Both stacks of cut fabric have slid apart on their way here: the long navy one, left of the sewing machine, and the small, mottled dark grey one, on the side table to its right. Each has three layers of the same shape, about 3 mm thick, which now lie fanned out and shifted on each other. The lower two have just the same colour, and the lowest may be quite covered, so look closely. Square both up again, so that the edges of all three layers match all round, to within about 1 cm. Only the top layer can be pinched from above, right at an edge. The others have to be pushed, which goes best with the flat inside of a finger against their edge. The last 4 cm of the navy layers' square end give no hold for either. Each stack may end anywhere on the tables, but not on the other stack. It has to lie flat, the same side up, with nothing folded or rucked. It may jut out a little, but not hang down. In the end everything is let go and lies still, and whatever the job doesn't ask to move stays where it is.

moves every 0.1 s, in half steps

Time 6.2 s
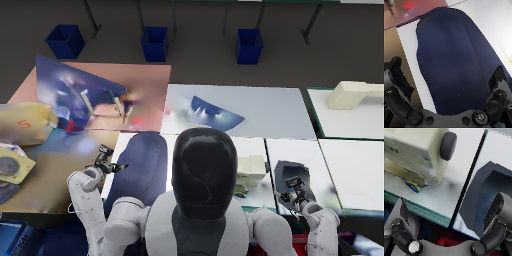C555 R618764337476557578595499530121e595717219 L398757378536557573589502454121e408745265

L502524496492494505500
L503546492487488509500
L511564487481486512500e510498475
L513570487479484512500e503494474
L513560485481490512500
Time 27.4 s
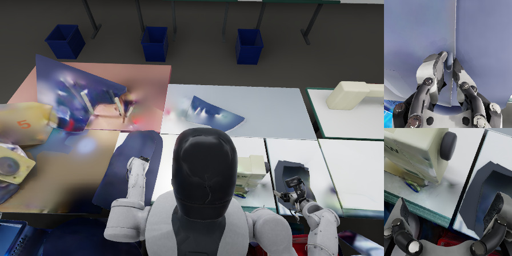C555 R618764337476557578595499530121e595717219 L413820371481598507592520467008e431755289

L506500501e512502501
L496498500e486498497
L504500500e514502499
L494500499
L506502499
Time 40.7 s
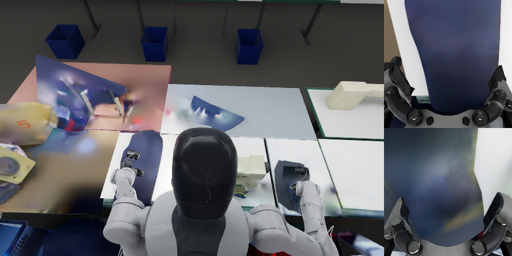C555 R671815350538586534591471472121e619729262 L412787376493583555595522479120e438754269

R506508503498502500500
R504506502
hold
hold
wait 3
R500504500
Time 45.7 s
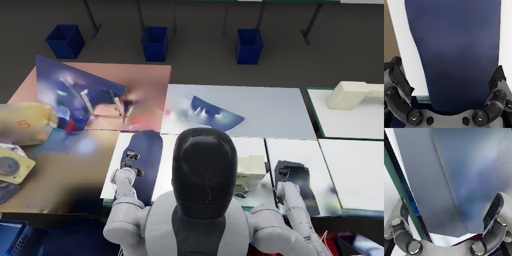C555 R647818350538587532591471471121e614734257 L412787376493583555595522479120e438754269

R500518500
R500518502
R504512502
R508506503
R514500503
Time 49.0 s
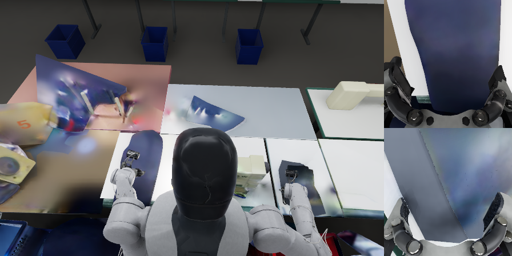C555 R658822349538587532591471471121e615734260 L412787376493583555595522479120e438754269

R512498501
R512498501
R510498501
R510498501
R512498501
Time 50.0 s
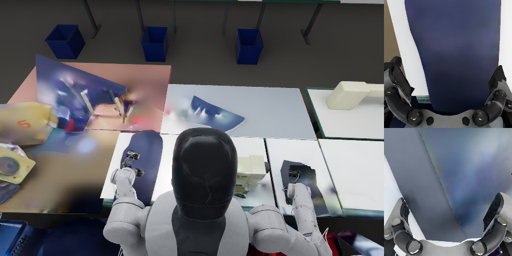C555 R662821349538587533591471471121e616733261 L412787376493583555595522479120e438754269

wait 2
R496486500
R492474501
R492482505494496501486
R497496508488494503486
R500498516484490506470
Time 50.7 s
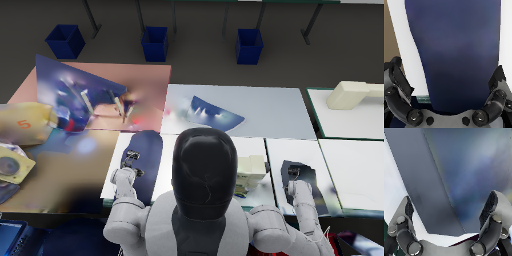C555 R661818350535589529593471476105e617732263 L412787376493583555595522479120e438754269

R504496518482490506478
R506496516486492503486
R504496516486492503475
R501498514486492505477
R504496516488492505486
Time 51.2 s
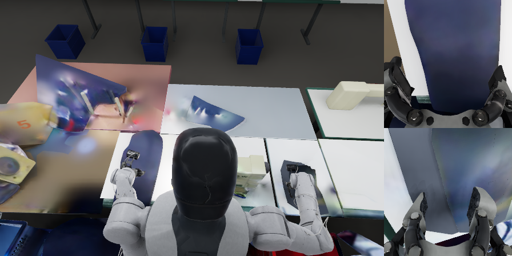C555 R662818354529594520595473487066e619731272 L412787376493583555595522479120e438754269

R503498512488494503500
R501498510490494503477
R499498512490494503477
R501500510490494503485
R499502512490494503500
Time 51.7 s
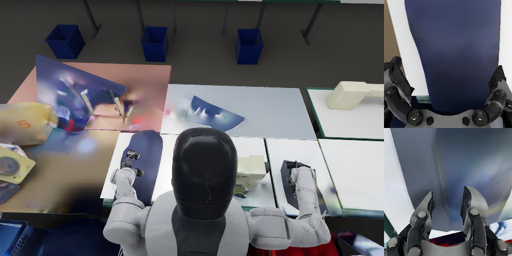C555 R663817356526596513597475495042e619731279 L412787376493583555595522479120e438754269

R499502510490496503500
R497500510490496505483
R499500510490494505483
R499500512490494503489
R499500510490494503500
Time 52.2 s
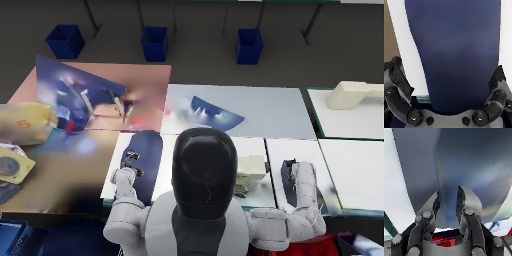C555 R663817358522597505597478502026e618732287 L412787376493583555595522479120e438754269

R497500510492496503494
R499500508492496503494
R496502504
R496502502
R496502498
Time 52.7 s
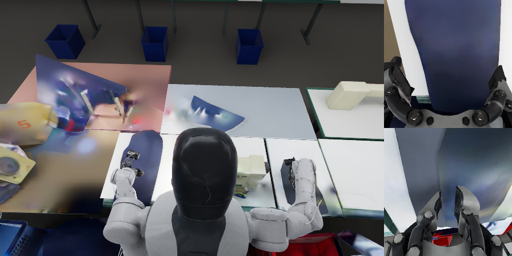C555 R663817359521598502598479505020e617732291 L412787376493583555595522479120e438754269

hold
hold
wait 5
R500506500
R500508500
R498510502
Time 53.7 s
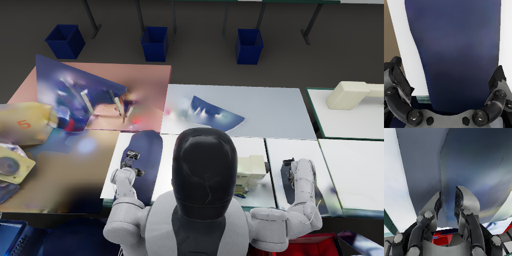C555 R663818359521598501598479505020e617732291 L412787376493583555595522479120e438754269

R500508504
R500508502
R500508502
R500508502
R500508504
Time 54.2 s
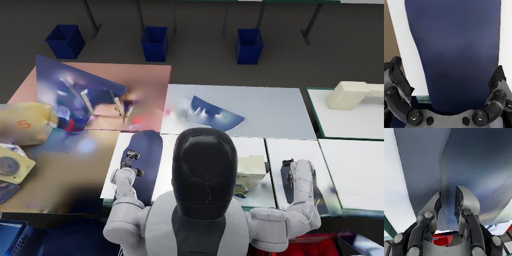C555 R662821359521598501598479505020e616733292 L412787376493583555595522479120e438754269

R500506504
R500502504502500500479
R500500502502500500479
R502500502500500500490
R502498502500500500492
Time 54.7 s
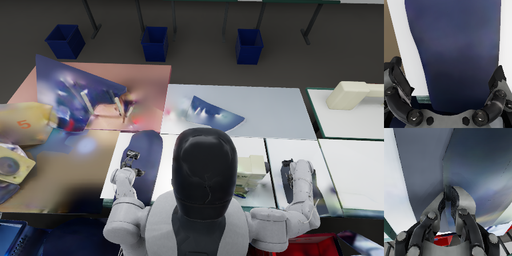C555 R662821359521598501598479505008e616733293 L412787376493583555595522479120e438754269

R502498502500500500492
R500498502500500500492
hold
hold
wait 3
R500498498
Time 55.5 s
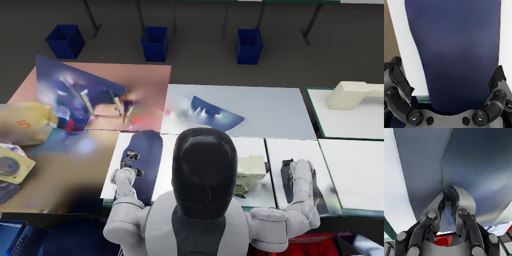C555 R662821360521598502598479505008e616733293 L412787376493583555595522479120e438754269

R500494498
R496494502
R495496507500504500492
R487500511500506500492
R480500520502508500492
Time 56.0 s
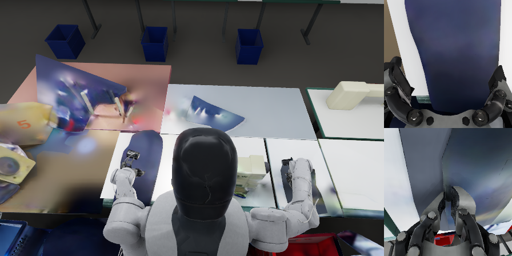C555 R661820361521598501598479503008e615733294 L412787376493583555595522479120e438754269

R483500514
R483500516500504500492
R483498516500506500492
R480500518502506500492
R485500513500506500492
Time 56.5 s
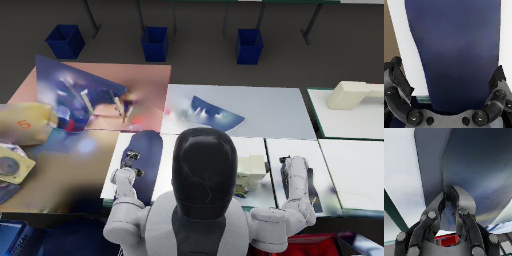C555 R657820364521598500598479498008e613735296 L412787376493583555595522479120e438754269

R485500513
R487500513500504500492
R487500509500506500492
R489500509e503494506
R489500509500504500492e505492506
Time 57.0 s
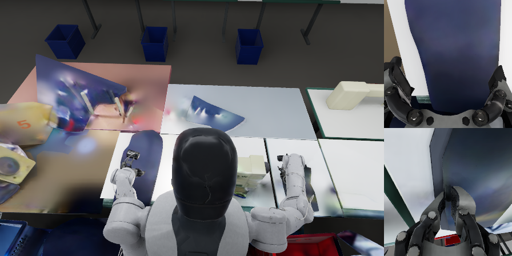C555 R653820367520598499598480494008e612735299 L412787376493583555595522479120e438754269

R497498506
R497498506502504500492
R495500507
R491500507
R491500507500504500492
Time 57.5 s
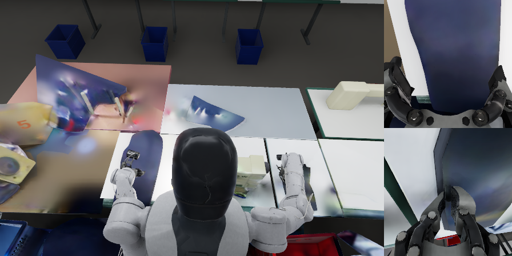C555 R652820368521598499597479491008e612734300 L412787376493583555595522479120e438754269

R493500507
R491500509
R494500505500502500492
R494502505500504500492
R494502505
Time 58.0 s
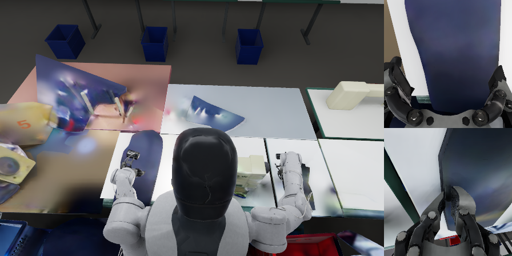C555 R650820370521598499597479489008e611735301 L412787376493583555595522479120e438754269

R492502505
R496502502
R498504500e505492506
Re507490505
R506498499
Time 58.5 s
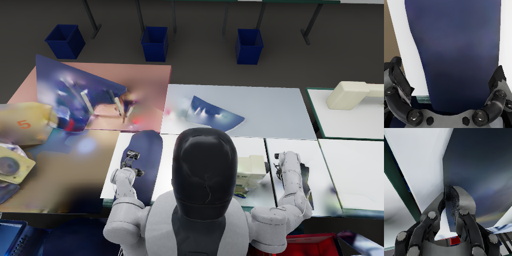C555 R649821371520598498597480489008e611734302 L412787376493583555595522479120e438754269

R506498499
hold
hold
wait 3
R500500500500502500516
R500500500500502500516
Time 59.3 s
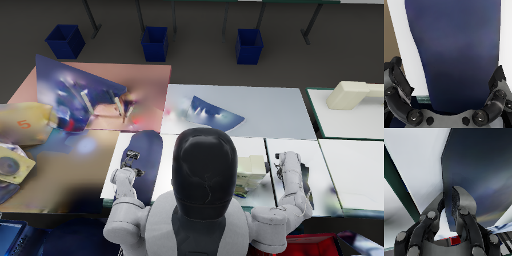C555 R650821370521598498597479488015e611734302 L412787376493583555595522479120e438754269

R498500500500500500513
hold
hold
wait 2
R500486500
R500472500
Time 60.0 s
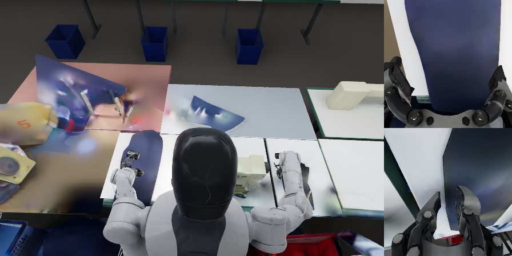C555 R649820370521598498597479489023e612734302 L412787376493583555595522479120e438754269

R512458499506500501500
R520452494514498501500
R536444480520498500516
R542440474522496502516
R553442467522496500534
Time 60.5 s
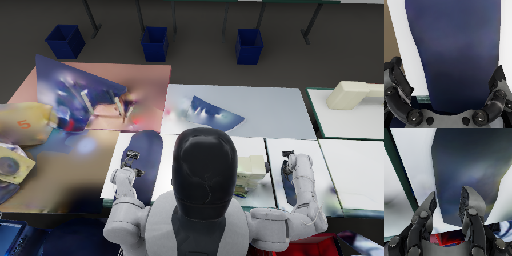C555 R654806369517597514598485487042e621728287 L412787376493583555595522479120e438754269

R555444465524496500526
R554448461524496500540e542430420
R556448458522496500527e539420426
R556448456520494498539
R552450459520496498526
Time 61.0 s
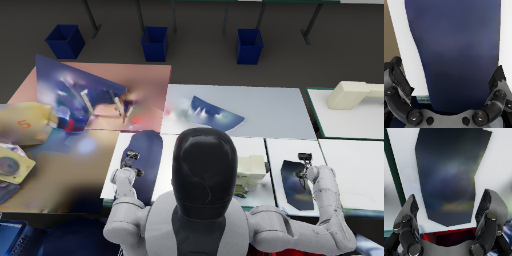C555 R666792362514591538599490487101e629713269 L412787376493583555595522479120e438754269

R539466464514496501525
R526480473508498501512
R513492487504500500507
R506498495
hold
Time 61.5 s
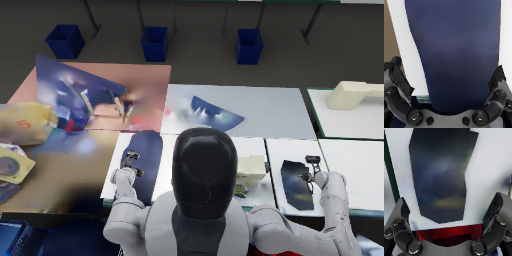C555 R671788358514589543599490488119e629712263 L412787376493583555595522479120e438754269

hold
hold
hold
hold
hold
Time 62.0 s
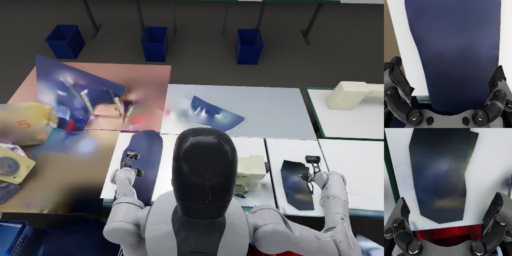C555 R671788358514589543599490488119e629712263 L412787376493583555595522479120e438754269

hold
hold
hold
hold
hold
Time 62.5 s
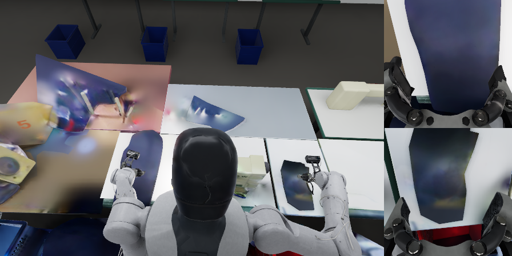C555 R671788358514589543599490488119e629712263 L412787376493583555595522479120e438754269

done
